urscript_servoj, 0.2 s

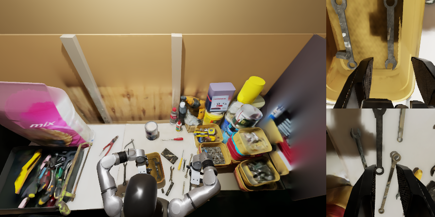R joints -106 -80 119 19 -20 -74 37, 204 -263 119, -18 2 -98, 17 99 -1, 22. L joints -107 48 -106 -1 -8 -18 -64, 248 62 107, -6 -3 -100, -23 97 -1, 44. Camera -50 -61 1051, 66 0 -75, 3 -100 2
servoj([-1.8538, -1.4021, 2.0807, 0.3299, -0.3574, -1.2935, 0.6539]) # right
rq_move(188) # right
servoj([-1.8674, 0.8376, -1.8506, -0.0225, -0.1421, -0.3206, -1.1234]) # left
rq_move(120) # left

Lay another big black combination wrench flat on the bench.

rq_move(189) # right
servoj([-1.8744, 0.7642, -1.8342, 0.0159, -0.1646, -0.2643, -1.1306]) # left
rq_move(118) # left
